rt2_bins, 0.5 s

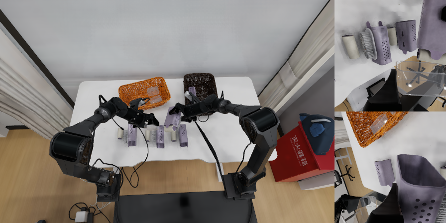R 310 -13 174, 12 69 -71, -19 -69 -70, 66. L 242 112 215, 2 -62 -78, -13 -78 61, 72. Camera -148 47 1014, 50 -2 -87, -1 -100 1

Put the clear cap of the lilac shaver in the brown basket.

0 128 128 128 128 128 128 192 171 145 120 149 124 145 176
